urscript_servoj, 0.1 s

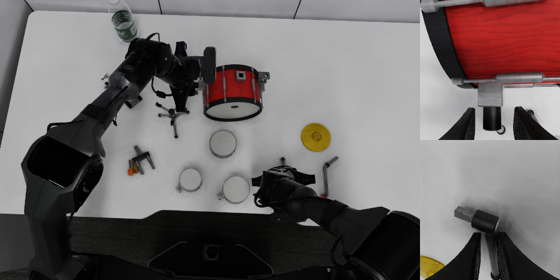R joints 48 109 -45 -39 41 -107, 245 -171 19, 26 -31 -91, -6 94 -34, 12. L joints -24 123 -101 -12 55 71, 450 82 102, 18 -29 -94, -98 -8 -17, 31. Camera 100 16 864, 27 2 -96, 6 -100 0
servoj([0.8463, 1.9084, -0.7860, -0.6857, 0.7086, -1.8610]) # right
rq_move(223) # right
servoj([-0.4240, 2.1426, -1.7658, -0.2166, 0.9516, 1.2414]) # left
rq_move(176) # left

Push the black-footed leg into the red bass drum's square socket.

servoj([0.8462, 1.9157, -0.7842, -0.6921, 0.7018, -1.8536]) # right
rq_move(177) # left
